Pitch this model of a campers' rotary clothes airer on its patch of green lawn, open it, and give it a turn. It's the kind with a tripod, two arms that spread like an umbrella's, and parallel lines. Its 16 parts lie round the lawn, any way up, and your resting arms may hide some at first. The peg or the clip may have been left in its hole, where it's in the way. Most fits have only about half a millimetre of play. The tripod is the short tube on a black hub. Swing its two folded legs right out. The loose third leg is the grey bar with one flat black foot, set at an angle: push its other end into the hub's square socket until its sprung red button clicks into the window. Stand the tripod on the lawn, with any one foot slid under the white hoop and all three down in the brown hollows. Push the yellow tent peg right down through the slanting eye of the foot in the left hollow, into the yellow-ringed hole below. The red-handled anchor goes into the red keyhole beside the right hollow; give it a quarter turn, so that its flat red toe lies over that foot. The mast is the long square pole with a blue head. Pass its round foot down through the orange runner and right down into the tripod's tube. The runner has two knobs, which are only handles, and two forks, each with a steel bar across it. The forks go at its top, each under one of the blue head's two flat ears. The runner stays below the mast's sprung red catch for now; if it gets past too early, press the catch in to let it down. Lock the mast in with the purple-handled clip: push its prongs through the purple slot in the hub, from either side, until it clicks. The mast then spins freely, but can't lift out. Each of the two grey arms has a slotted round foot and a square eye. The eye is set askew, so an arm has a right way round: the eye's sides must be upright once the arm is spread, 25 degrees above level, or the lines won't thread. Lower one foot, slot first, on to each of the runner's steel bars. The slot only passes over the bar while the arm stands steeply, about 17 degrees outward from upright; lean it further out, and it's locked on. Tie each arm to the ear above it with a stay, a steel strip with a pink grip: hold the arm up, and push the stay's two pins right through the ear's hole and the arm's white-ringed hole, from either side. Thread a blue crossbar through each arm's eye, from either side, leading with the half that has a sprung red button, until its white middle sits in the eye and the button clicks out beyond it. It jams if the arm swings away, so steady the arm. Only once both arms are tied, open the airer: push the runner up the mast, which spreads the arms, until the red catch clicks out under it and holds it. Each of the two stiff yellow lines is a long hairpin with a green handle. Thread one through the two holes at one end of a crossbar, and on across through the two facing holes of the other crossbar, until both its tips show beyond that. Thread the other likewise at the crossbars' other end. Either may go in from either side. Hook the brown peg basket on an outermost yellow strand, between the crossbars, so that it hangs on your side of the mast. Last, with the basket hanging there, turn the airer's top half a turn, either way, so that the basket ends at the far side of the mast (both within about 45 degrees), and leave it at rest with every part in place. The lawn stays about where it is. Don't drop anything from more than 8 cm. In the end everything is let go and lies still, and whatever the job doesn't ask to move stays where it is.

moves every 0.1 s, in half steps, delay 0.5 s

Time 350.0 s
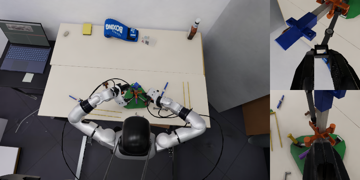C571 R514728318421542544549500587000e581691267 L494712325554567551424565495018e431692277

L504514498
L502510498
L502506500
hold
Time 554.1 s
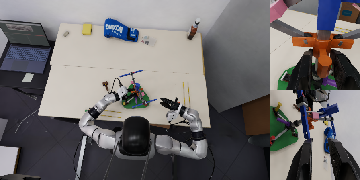C571 R539708302417527549502414550022e586712237 L507730323588521543545496411024e434726272

L496506496500470502490
L494506496500486504490
L494510498
L496512500
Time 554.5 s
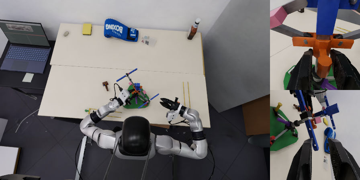C571 R539708302417527549502414550022e586712237 L507728323573520566568498426024e436729270

L494512500
L494512500
L494514500
L496512500
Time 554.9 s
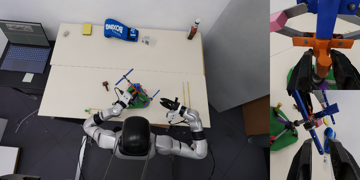C571 R539708302417527549502414550022e586712237 L507727322564519574576498435024e438732271

L494514500
L494514498
L494514500
L496514498
L496514498
L498508500498498504515
L500502500498498504515
L487498485498498504513
L474500474
L468500470
L479500483
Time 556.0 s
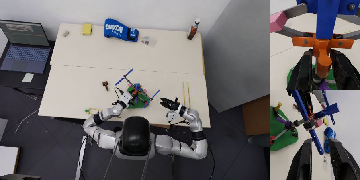C571 R539708302417527549502414550022e586712237 L507727323564519574576499435025e438731271

L479504487
L479506489
L477508487
L481506489
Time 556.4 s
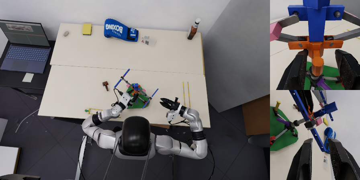C571 R539708302417527549502414550022e586712237 L505725319564520574576499434038e436730270

L481508489
L481508489
L481510489
L487506491
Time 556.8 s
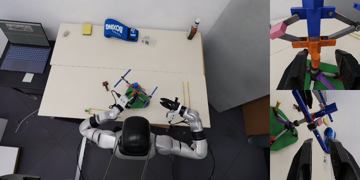C571 R539708302417527549502414550022e586712237 L503724316565519574575499434038e433729266

L497506488
L501508490
L501510490e499506490
L500510492e501512490
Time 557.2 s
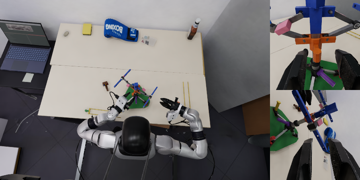C571 R539708302417527549502414550022e586712237 L500724315563520575577499436038e431726264

L498510492
L496510492
L498510492e499506490
L500508492e501512490
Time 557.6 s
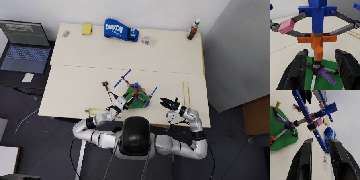C571 R539708302417527549502414550022e586712237 L500724314564519574576497435038e428721264

L500508492e501514490
L498510492
L498512492
L497512490e499506490
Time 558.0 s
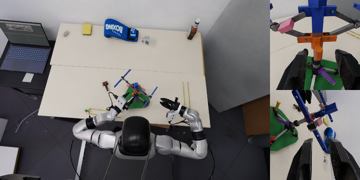C571 R539708302417527549502414550022e586712237 L500724314564519575576498435038e428722264

L498510492e501510488
L498508492
L498508492
L498510492e499506490
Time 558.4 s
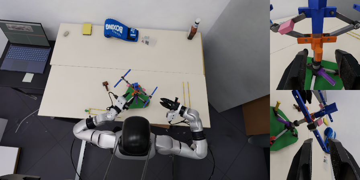C571 R539708302417527549502414550022e586712237 L500724315564519575576498435038e428722264

L500510492e503514490
L498510492
L496510492502500506500
L498508492e499506490
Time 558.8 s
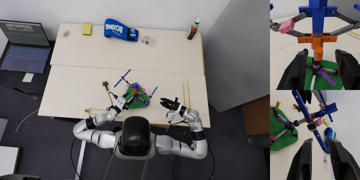C571 R539708302417527549502414550022e586712237 L500724314564519575576498435038e428722264

L500508492e503512492
L498508492
L498510492500500506500
L500508492e502506494
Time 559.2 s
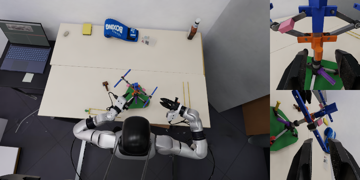C571 R539708302417527549502414550022e586712237 L499724315563519575576498436038e428722263

L500508492e504512494
L498510492
L496512492500500506500
L498510492e500506492
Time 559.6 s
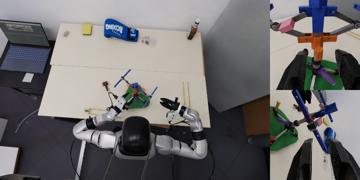C571 R539708302417527549502414550022e586712237 L499724314564519575576498435038e428722263

L498508492e502508494
L498508494
L498510492500500506500
L498510492
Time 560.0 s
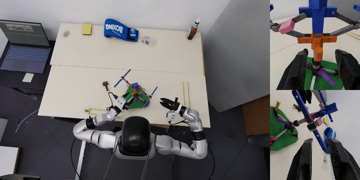C571 R539708302417527549502414550022e586712237 L499724314564519575576497435038e428722263

L498510492e500504494
L500510492e502510494
L498510494
L496510494500500508500
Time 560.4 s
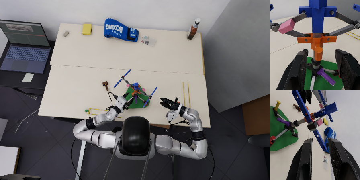C571 R539708302417527549502414550022e586712237 L500724314564518575576497435038e428722263

L498510494500500506500
R498506500510502499512 L479500487498504492500
R496512500520502499512 L463492482497510476500
R490518501528500496507 L460480496498512466500
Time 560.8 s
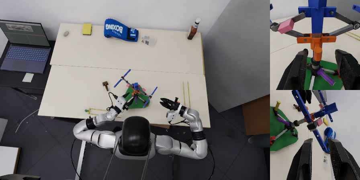C571 R539708302417527549502414550022e586712237 L500724314564518575576497435038e428722263

R488518499532498494500 L467468520506512460500
R486520499532500494500 L470476530502510460500
R484520499532500494500 L468490530496508460500
R482520501530500494500 L471492524492494466500
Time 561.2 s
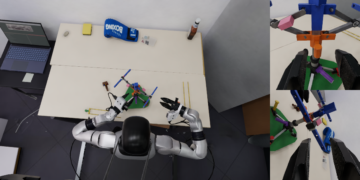C571 R539709302418524552503411546033e585714236 L497725312568518572574489433038e427722259

R480520501530498494500 L473492518488482473500
R478522503528498494500 L480498501489470489500
R474520504528498494500 L485504489490462501500
R476518505520498495500 L494512494494476502500
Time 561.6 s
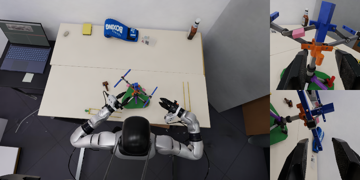C571 R538711302419514557502404528034e583721235 L493717315575495566562471427038e426723251

R480514505512498495500 L496518506500490500500
R482510503506498496500 L495528516500498500500
R484508503 L495532516498500500500
R484504501504498500500 L497532514
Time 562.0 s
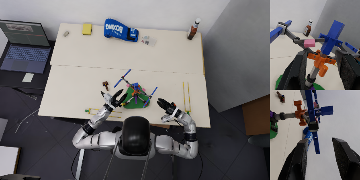C571 R535714304420505559501400509034e580729236 L489714317563489577568459439038e428727250

R484504501 L497530514498502500500
R484504503504498500500 L497530512
R488502501 L497528508
R490502499 L496526502496500506500
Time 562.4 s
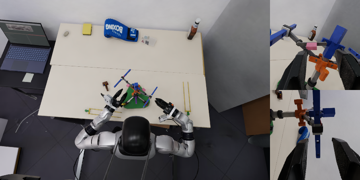C571 R533715305420504559498400504034e577732238 L490714319560485579568457440038e430730250

R492502497 L498522500496498506500
R492500497 L498522500496498506500
R492500497 L498522498496498506500
R492500497 L498520498496498506500
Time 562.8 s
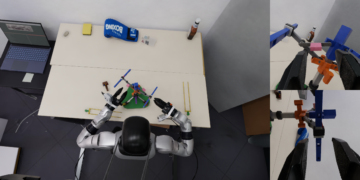C571 R531716306420502560499400502034e577733239 L489716321561483577565456439038e431732251

R492500495 L498520498496498506500
R494500496 L498522498496498506500
R494500496 L498522498496498506500
R494500496 L498522498494498506500e494490496
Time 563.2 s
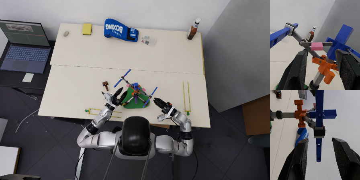C571 R531716306420502560498400502034e577733239 L490716321561482577565456439038e432732251

R494500496 L498522498494498506500e492490497
R494500496 L496520498494498506500
R494500496 L496520498496500506500
R494500496 L498520498496500506500
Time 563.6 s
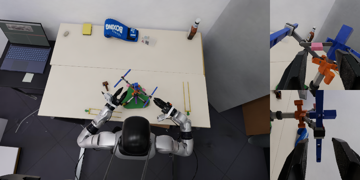C571 R531716306420502560498400502034e577733239 L490716321561482577565456438038e432732251

R494502496 L498520498496498506500
R496500498 L496520498494498506500
L498520498494498506500
L498520498494498506500
